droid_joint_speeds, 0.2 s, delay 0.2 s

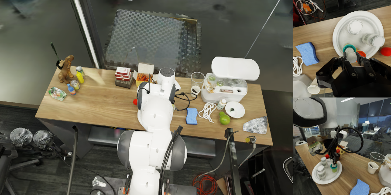R joints 7 23 -9 -110 4 133 7, 626 -16 100, 0 0 -100, 20 98 0, 32. Camera 5 -3 1198, 52 7 -85, 14 -99 0

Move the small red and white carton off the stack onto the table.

[-0.01, 0.00, 0.00, 0.02, 0.00, -0.03, -0.01, 0.39]
